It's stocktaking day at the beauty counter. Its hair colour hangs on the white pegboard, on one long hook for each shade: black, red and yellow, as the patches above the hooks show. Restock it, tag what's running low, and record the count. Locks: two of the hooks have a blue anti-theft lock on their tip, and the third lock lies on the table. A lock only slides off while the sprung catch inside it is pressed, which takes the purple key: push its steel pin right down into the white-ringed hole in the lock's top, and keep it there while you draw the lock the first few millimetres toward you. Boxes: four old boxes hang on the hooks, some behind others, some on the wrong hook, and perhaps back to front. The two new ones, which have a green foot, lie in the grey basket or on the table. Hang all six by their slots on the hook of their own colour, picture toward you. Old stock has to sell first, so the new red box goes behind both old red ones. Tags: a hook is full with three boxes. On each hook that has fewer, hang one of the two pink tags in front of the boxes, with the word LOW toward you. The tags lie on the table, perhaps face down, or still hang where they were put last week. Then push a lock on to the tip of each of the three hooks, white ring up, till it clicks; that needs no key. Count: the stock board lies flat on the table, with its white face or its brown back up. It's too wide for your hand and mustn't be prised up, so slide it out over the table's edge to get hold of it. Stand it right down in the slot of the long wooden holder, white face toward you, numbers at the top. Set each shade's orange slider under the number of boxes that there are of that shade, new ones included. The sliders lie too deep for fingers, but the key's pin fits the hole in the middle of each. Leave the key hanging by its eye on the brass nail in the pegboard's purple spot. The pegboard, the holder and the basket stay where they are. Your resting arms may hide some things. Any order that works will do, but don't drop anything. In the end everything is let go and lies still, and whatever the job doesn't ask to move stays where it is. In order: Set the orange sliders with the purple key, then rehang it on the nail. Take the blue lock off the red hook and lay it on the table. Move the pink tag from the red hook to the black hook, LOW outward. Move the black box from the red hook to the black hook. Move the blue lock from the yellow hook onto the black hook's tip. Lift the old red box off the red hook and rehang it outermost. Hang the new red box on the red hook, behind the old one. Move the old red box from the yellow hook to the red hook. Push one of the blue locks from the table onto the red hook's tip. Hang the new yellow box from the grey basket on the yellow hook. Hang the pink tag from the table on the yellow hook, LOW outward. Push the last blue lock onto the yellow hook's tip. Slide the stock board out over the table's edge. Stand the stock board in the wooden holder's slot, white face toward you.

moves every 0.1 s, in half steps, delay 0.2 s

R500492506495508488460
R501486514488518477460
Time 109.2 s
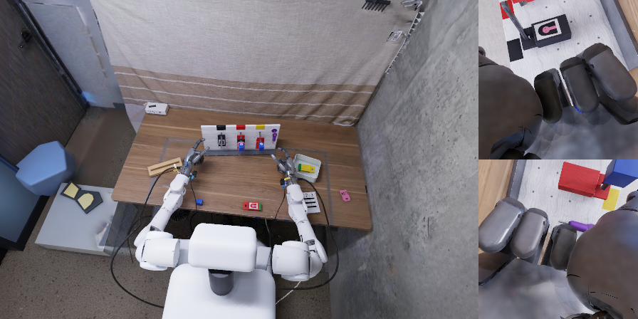C557 R550810458424477561458447427095e577783313 L455803465591483538473545585094e404783328

R493474515488518473476
R489472513488518475490
R491476513488518475500
R489476513486518473500
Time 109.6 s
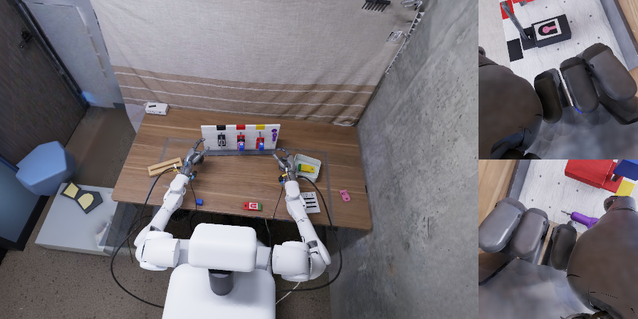C557 R551807462432496573438450439043e579782312 L455803465591483538473545585094e404783328

R491472515486518473500
R491466517490518473500
R489470519490518473500
R487474519488518475500
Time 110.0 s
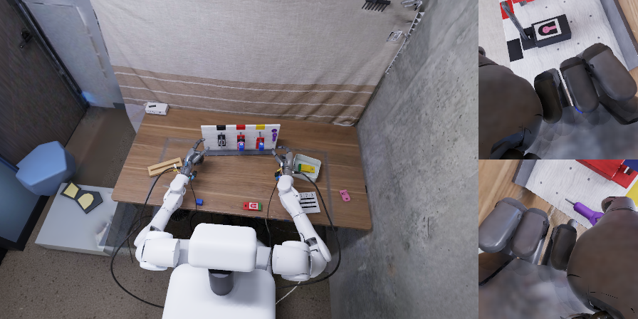C557 R552804464445517581421459455043e578782316 L455803465591483538473545585094e404783328

R489472519486518475500
R489472519486518473500
R490472521488518473500
R492474521488518473500e430496559
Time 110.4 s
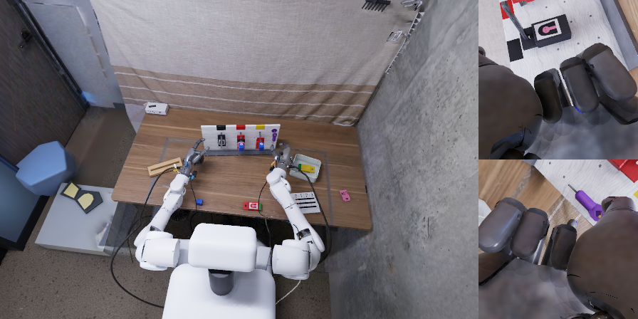C557 R551800467462535586408472471043e571781326 L455803465591483538473545585094e404783328

R493480519486520473500e420494558
R491484517486520475500
R495482518486520473500
R498480520486520473500
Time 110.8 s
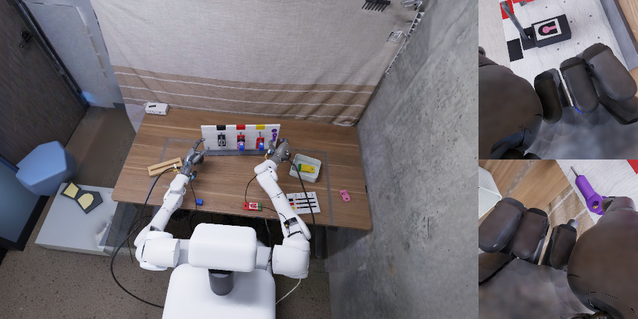C557 R551795471486550586401492489043e556778339 L455803465591483538473545585094e404783328

R495488514491512485500e446480534
R496496506498502496500e475496508
R502508498
R502508498
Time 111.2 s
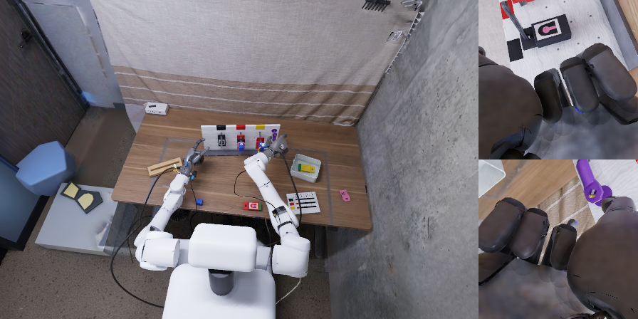C557 R550792474496554584400501495043e548775346 L455803465591483538473545585094e404783328

hold
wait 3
R500514522
R499530544498500500500
R501532546
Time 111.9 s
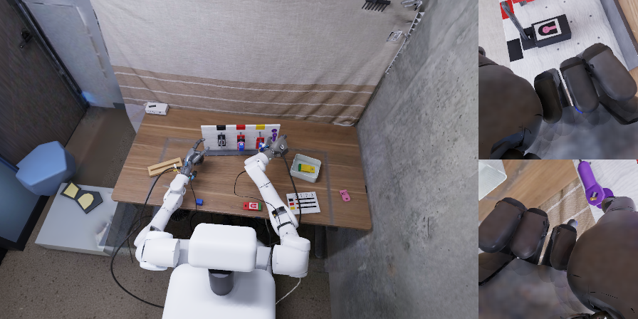C557 R550795476496555584400500495043e547774347 L455803465591483538473545585094e404783328

R501524538e468480522
R500520530e465486515
R498524522
R503514512
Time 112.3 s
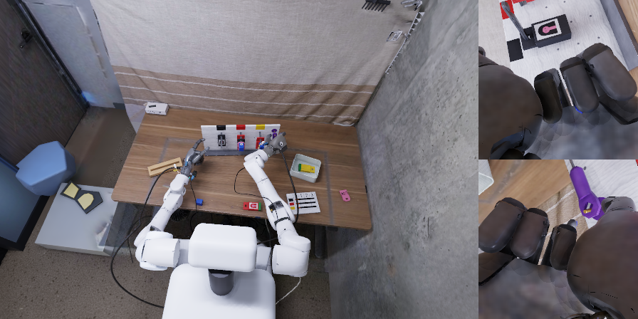C557 R550800483496555583400500495043e543770351 L455803465591483538473545585094e404783328

R502500506
R500496502500500500460
R500496502500500500460
R500498502500500500479
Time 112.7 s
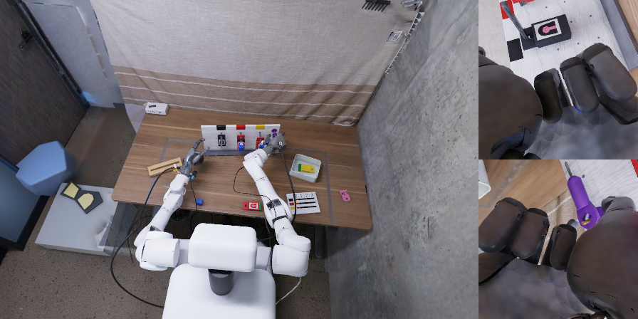C557 R550801484496556583400500495024e542769352 L455803465591483538473545585094e404783328

R498498502500500500479
R498500500500500500479
R498496496
R500494494
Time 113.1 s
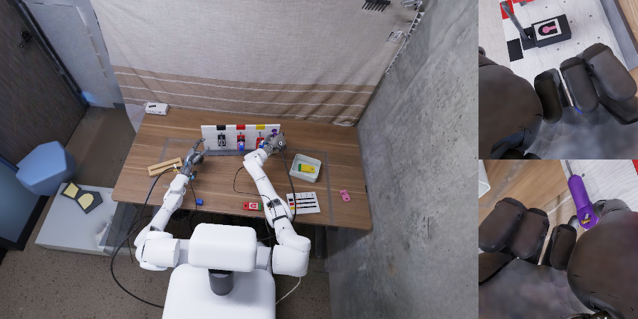C557 R550801485496556583400500495024e542769352 L455803465591483538473545585094e404783328

R501496484
R504502476e490524475
R502502472e488526471
R500506470
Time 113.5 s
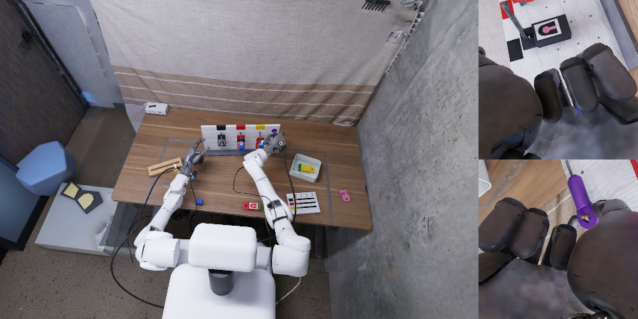C557 R550799482497555583400502495024e542771350 L455803465591483538473545585094e404783328

R502502470
R504500470
R520474468504486506490
R537446465511474511490
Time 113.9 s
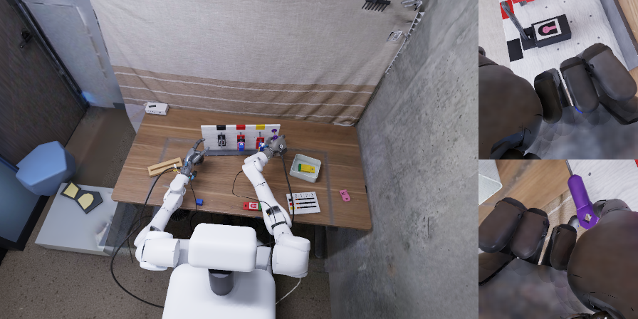C557 R551799477496555583400500495024e545776344 L455803465591483538473545585094e404783328

R545430464515470511490e609534428
R526436468515466511490e599520428
R516446471513466509490
R520448472511466507490
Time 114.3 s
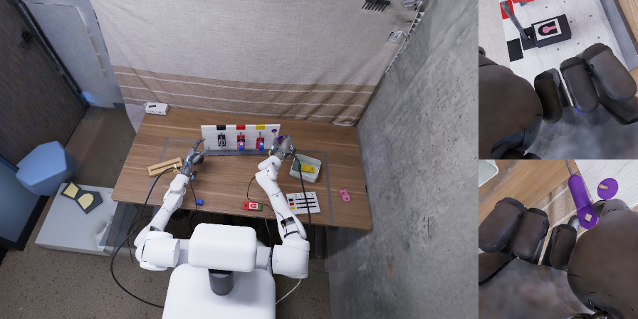C557 R556788471473548584404493473024e562781333 L455803465591483538473545585094e404783328

R510452477510466505490
R510456479510466503490
R499464482506464502490
R499468484506466500490
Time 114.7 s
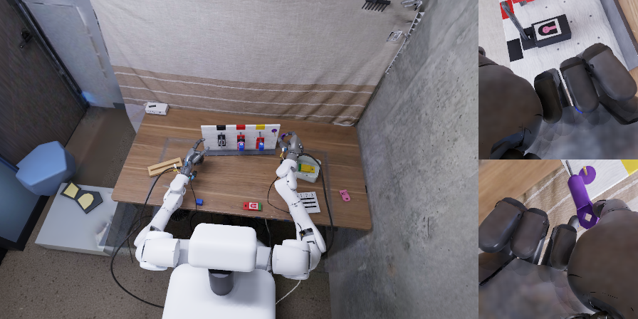C557 R557779466450540577414491449024e578779322 L455803465591483538473545585094e404783328

R489470489506466498490
R485480491504466496490
R478484496502464496490
R474486498502466494490
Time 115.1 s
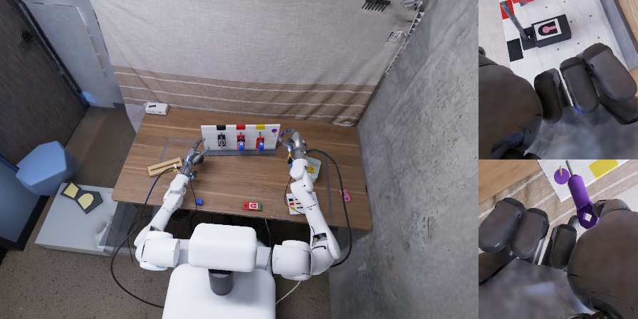C557 R553773464432538562431493428024e589773317 L455803465591483538473545585094e404783328

R468486502503466492490
R460490503501464492490
R452498506499466490490
R449498510499466488490
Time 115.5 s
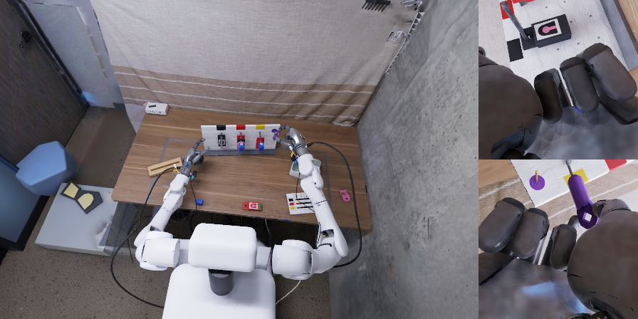C557 R545770463419541543452497412024e593768321 L455803465591483538473545585094e404783328

R447502510499470488490
R457504513499478490490
R461508509500482494490
R471506508500486494490
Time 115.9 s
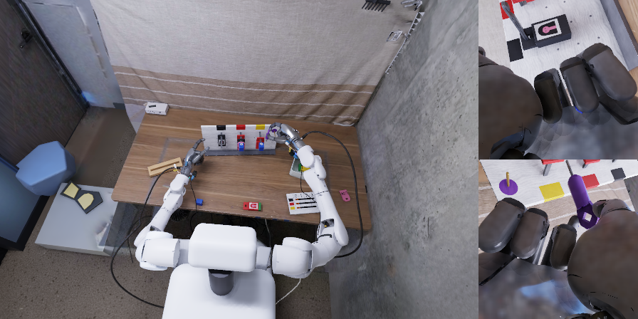C557 R535770464416548525471499404024e593763329 L455803465591483538473545585094e404783328

R484514505500494496490
R492516503
R496520500
R496522498498498500490
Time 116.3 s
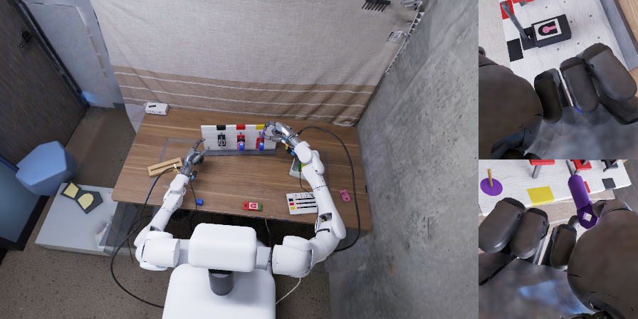C557 R531772466416550520477500403023e591762334 L455803465591483538473545585094e404783328

R496522500
R496520500500498498490
R496514500
R498506500
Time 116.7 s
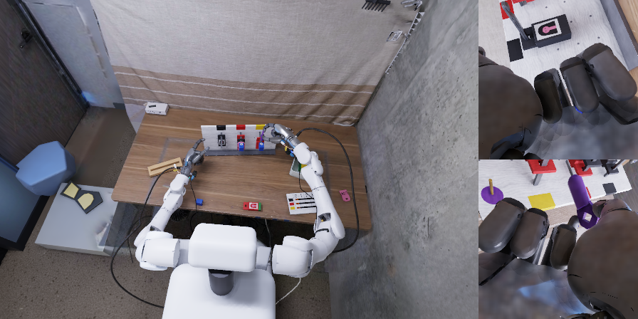C557 R530776465416550519478500403023e591763334 L455803465591483538473545585094e404783328

hold
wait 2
R500506502
R502508502
R502510502
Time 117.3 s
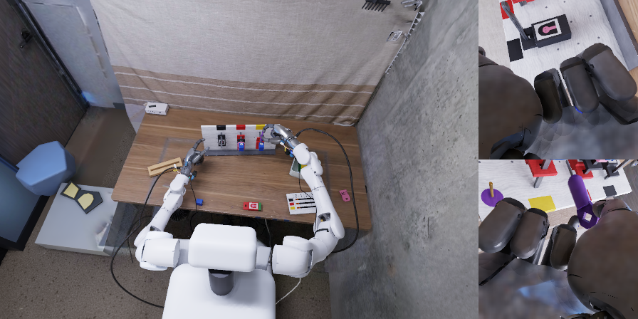C557 R530776465416550519478500402023e590763334 L455803465591483538473545585094e404783328

R502508504
R502508502
R502508502
R500508500
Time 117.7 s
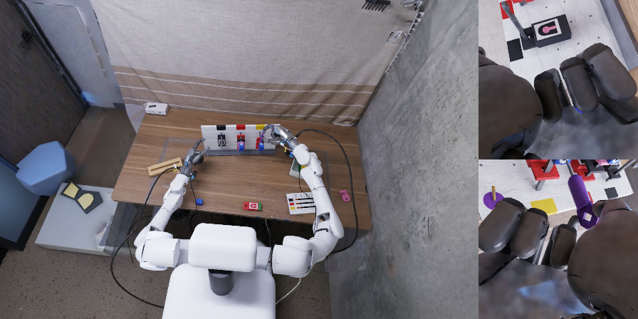C557 R531778466416550519478500402023e590763334 L455803465591483538473545585094e404783328

R500510500
R500512500
R500518500
R500520498
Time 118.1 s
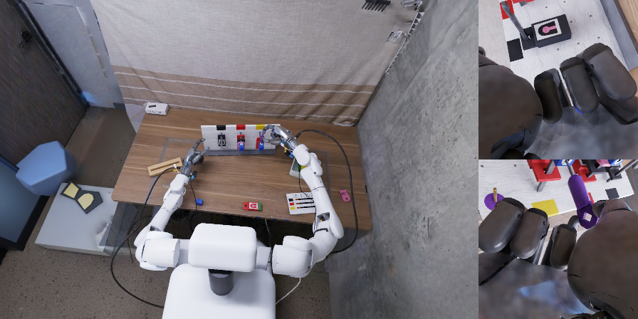C557 R531779466416550519478500402023e590763334 L455803465591483538473545585094e404783328

R500520498
R500514498
R500510498
R500508498
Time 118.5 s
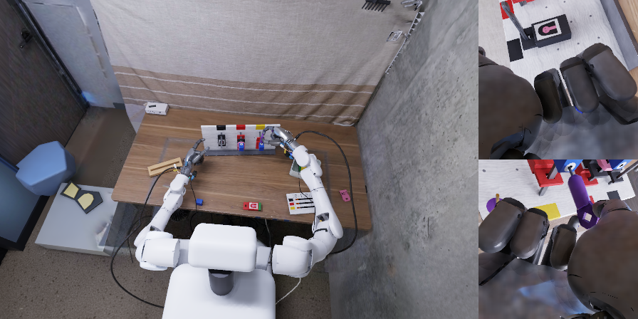C557 R531781466416550519478501402023e589764334 L455803465591483538473545585094e404783328

R500508498
R500508496
R500506494
R499504492
R501504492
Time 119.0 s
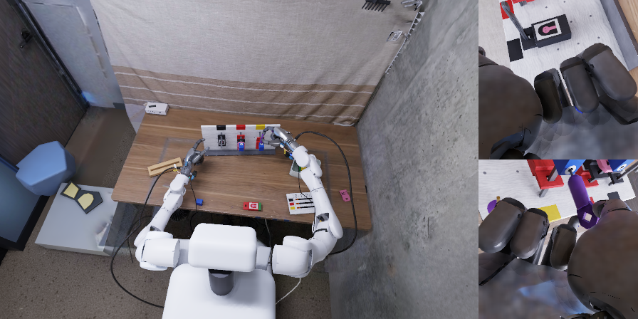C557 R531782466416550519478501402023e589764334 L455803465591483538473545585094e404783328

R502504496
R502504498
R502504498
R502504498
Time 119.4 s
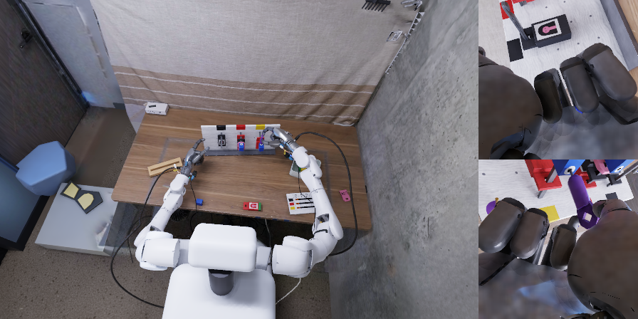C557 R531782465416550519478500402023e590764333 L455803465591483538473545585094e404783328

R502504498
R502504500
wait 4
R502500500
R502498500
R502486500
R500474502
R500464502
R498454504
R478446504506494502490
R458440505508488503490
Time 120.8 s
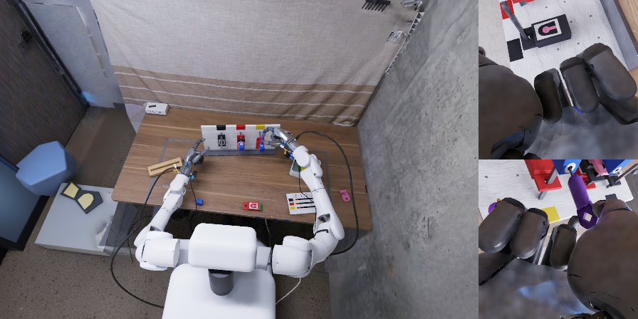C557 R531780464416552518478498402023e590763334 L455803465591483538473545585094e404783328

R434452505508484503490
R424470504506482504490
R422478502506482504490
R428478503506482502490
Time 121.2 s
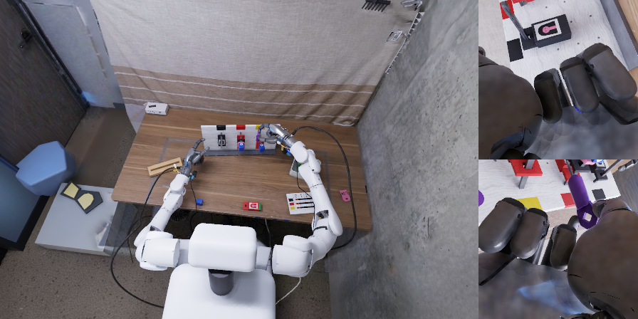C557 R519775464414550509489500401023e587762339 L455803465591483538473545585094e404783328

R436476503506484502490
R446476504506488504490
R456478503506490504490
R464480503504492502490
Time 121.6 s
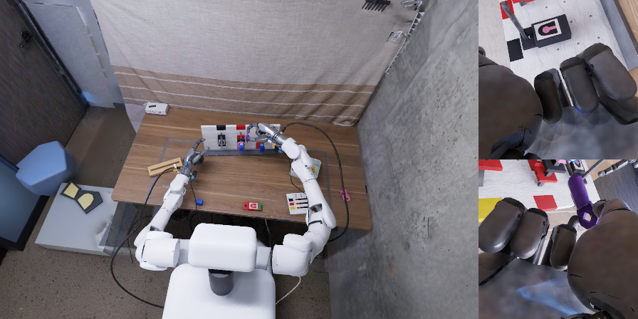C557 R507775464413549501499501400023e582761345 L455803465591483538473545585094e404783328

R478486506504494502490
R488492505504496502490
R494498504
R492496503
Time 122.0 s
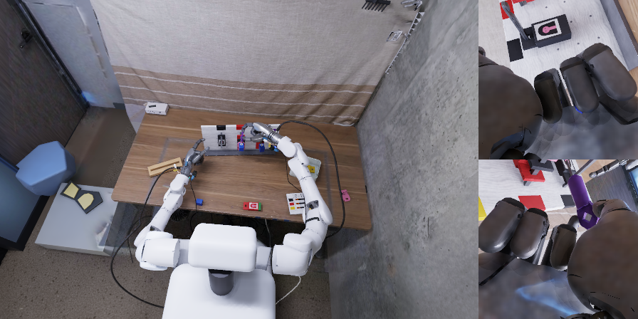C557 R504776464413550498502501400023e580761347 L455803465591483538473545585094e404783328

R492494503506500502490
R492494503
R492496503
R492490503
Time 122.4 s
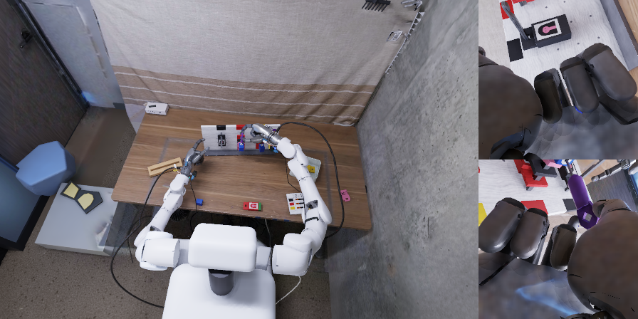C557 R504779464413550499502502400023e580761347 L455803465591483538473545585094e404783328

R494490500
R494490500
R494488500
R494488500
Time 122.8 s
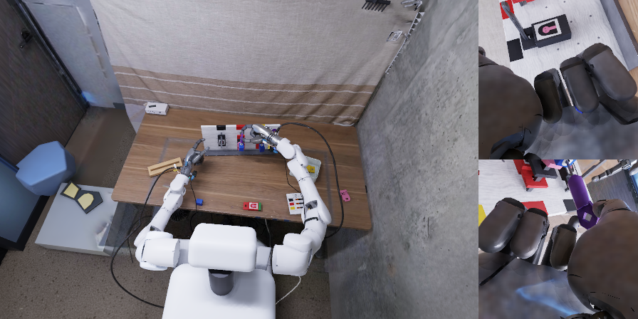C557 R503779464413550499502502400023e579761347 L455803465591483538473545585094e404783328

R494490500
R496490502
R498490502
R500492502
R500492502
R500494502
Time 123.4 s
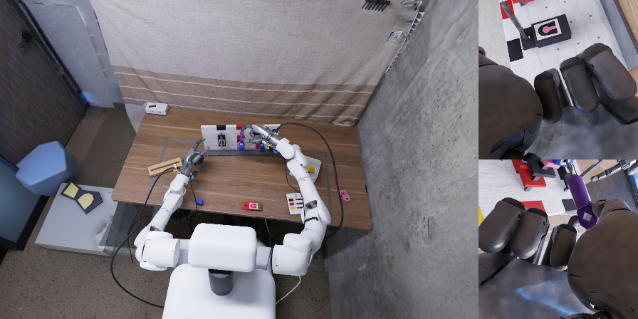C557 R503778464413549499502503400023e579761347 L455803465591483538473545585094e404783328

R500494502
hold
hold
hold
hold
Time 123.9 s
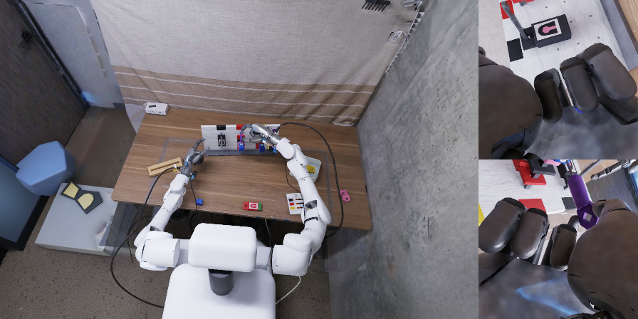C557 R503778465413549500502504400023e579761347 L455803465591483538473545585094e404783328

hold
R500502500
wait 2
R500506500
R500510500
R500512500
R500514500
R500516498
R500518498
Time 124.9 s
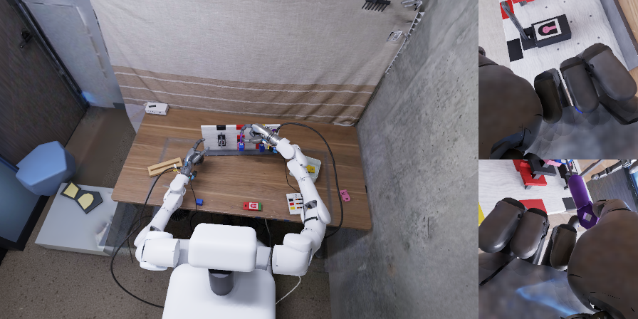C557 R503779465413549500502504400023e579761347 L455803465591483538473545585094e404783328

R500520498
R500524498
R500518498
R500512498
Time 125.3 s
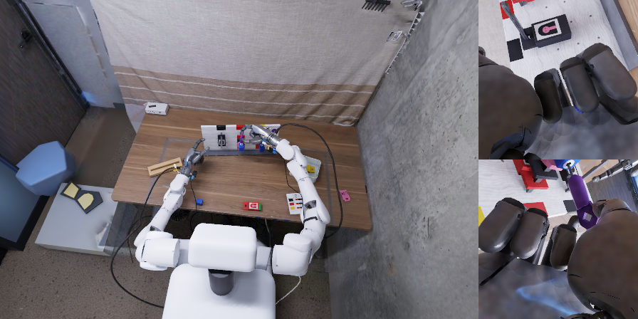C557 R503781465413549500502504400023e578762347 L455803465591483538473545585094e404783328

R500510498
R500510498
R500510496
R500510494
R501508492
R501506492
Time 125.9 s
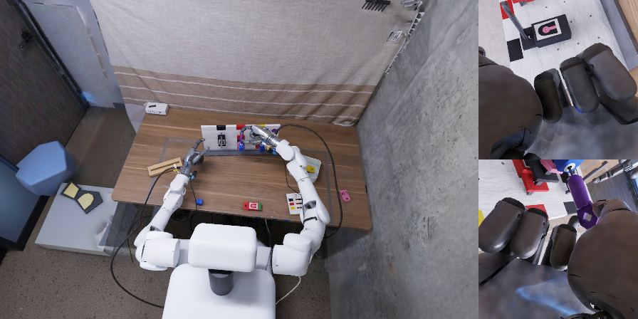C557 R503781464413549500502504400023e578762347 L455803465591483538473545585094e404783328

R502506496
R502506498
R502506498
R502506498
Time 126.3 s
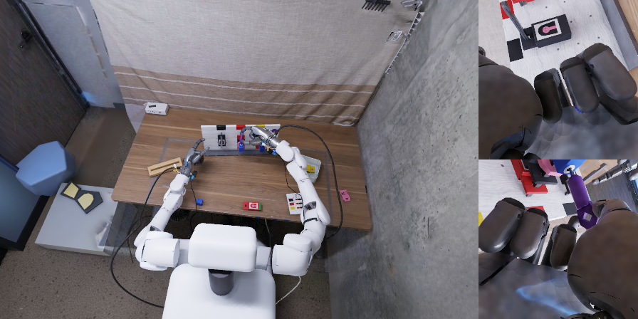C557 R503782464413549500502504400023e579762347 L455803465591483538473545585094e404783328

R502506498
R502506498
R502504498
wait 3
R500500500
R500498500
R500486500
R500474502
R500464502
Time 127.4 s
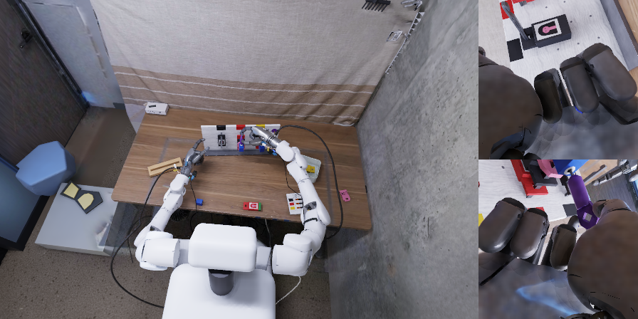C557 R503782463413549499503503400023e579762346 L455803465591483538473545585094e404783328

R498456504
R520448500503504508490
R542444495501510514490
R563466485501516514490
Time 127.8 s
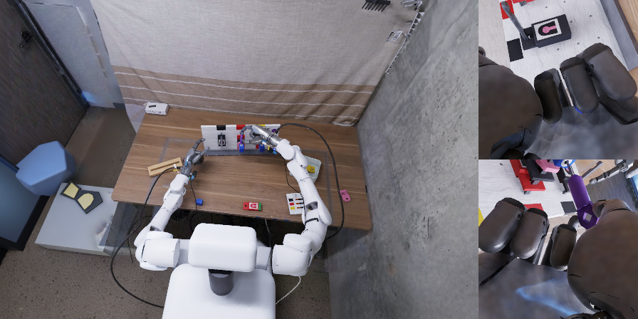C557 R504776463412548499502502400023e581763344 L455803465591483538473545585094e404783328

R564486475501520516490
R566496471499520516490
R539494481501512510490
R539494481501514510490
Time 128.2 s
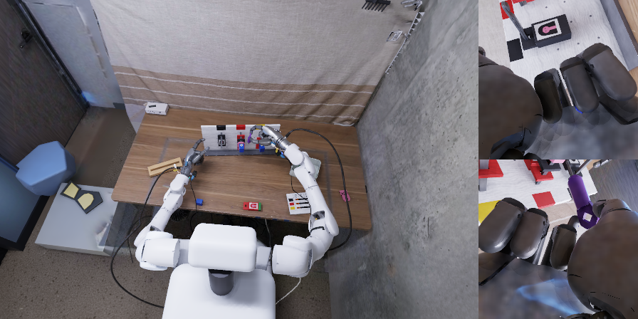C557 R517774458408539510489500401023e587766334 L455803465591483538473545585094e404783328

R550496472501520514490
R560506465499524512490
R555510462499524510490
R555508460501526510490
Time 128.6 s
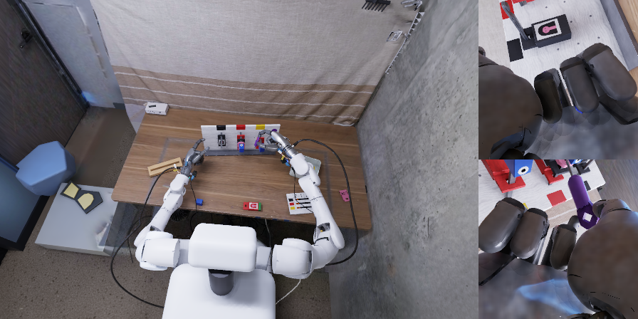C557 R527776453408532522476498403023e592769321 L455803465591483538473545585094e404783328

R551510462499524510490
R547512460499524508490
R551514458498528506490
R545514461498526506490
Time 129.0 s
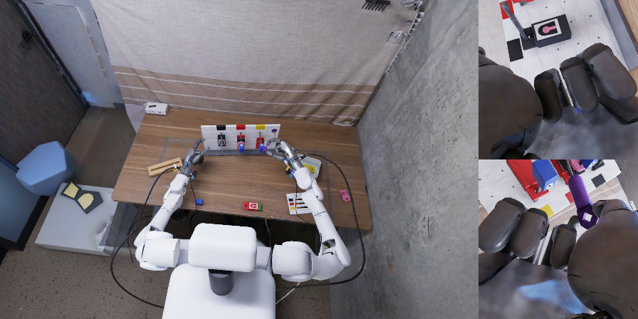C557 R537779446411527537460495409023e594771305 L455803465591483538473545585094e404783328

R543516459498524504490
R547516456498528504490
R543518459498526504490
R541520457498524502490
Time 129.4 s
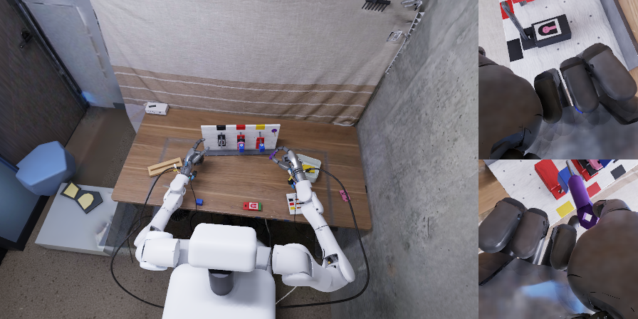C557 R547784437419526553443491418023e594772291 L455803465591483538473545585094e404783328

R545522457498528500490
R541522459496526500490
R537522457496526500490
R541522455498528498490
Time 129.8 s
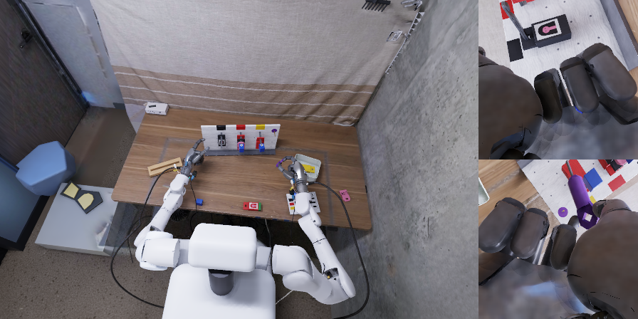C557 R555791429430528566430489430023e592773279 L455803465591483538473545585094e404783328

R537524455498524498490
R537528455496524496490e485498459
R541528455496528496490
R533528457496526496490
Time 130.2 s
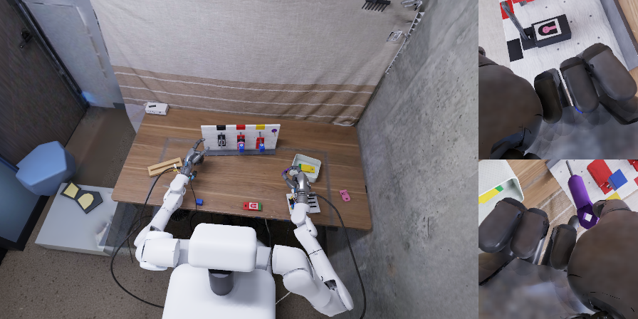C557 R563797420444532576418489444023e588773269 L455803465591483538473545585094e404783328

R531532456494524494490
R533532453496524494490
R533532455496524494490
R533536453493524492490
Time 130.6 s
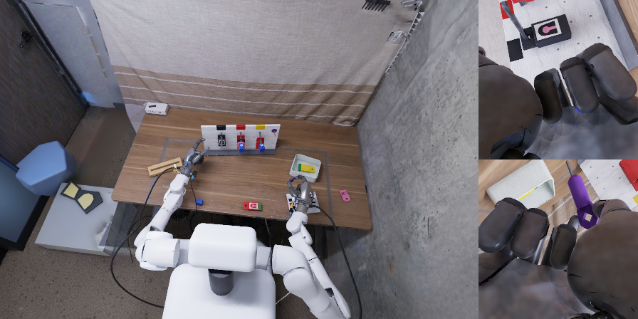C557 R571804410460537584409491460023e583774263 L455803465591483538473545585094e404783328

R533534453493524490490
R531534454493524492490
R527536456495522492490
R525534460495518490490
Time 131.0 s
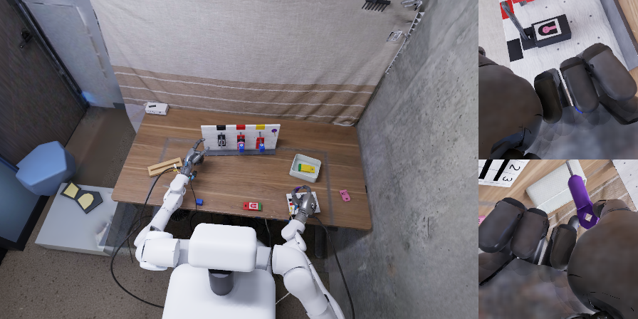C557 R578812401477544587403496477023e578775258 L455803465591483538473545585094e404783328

R521534464495516492490
R518526473498514494490e452514482
R513516483498508496490e453514483
R509520489498506500490
